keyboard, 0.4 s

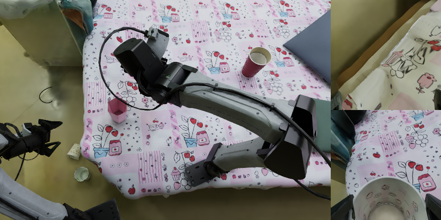R -32 459 388, -16 49 86, 92 38 -5, 71. L -382 784 232, 42 72 55, 19 -66 73, 92. Camera 1161, 8 91 41, 100 -8 0

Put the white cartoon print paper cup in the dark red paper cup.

R> d48 f1 w8 i1 e3 l4 x1 L> a1 f27 w1 e6 j5
